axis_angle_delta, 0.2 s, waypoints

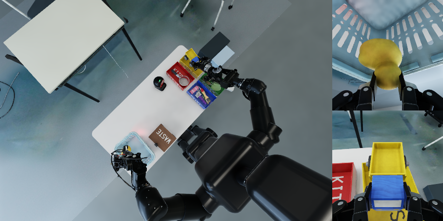R 569 -460 147, 77 -22 -60, -19 -98 11, 47. L 437 446 191, 32 39 -86, -76 65 0, 33. Camera 385 66 1047, 7 -7 -100, -71 -71 0

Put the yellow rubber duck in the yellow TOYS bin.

right position: 0.3 0.1 0.0; rotation: 0.79 0.13 -0.61 2.3; gripper: 0.1
left position: 0.0 0.0 0.0; rotation: -0.78 -0.41 0.47 0.2; gripper: 0.0
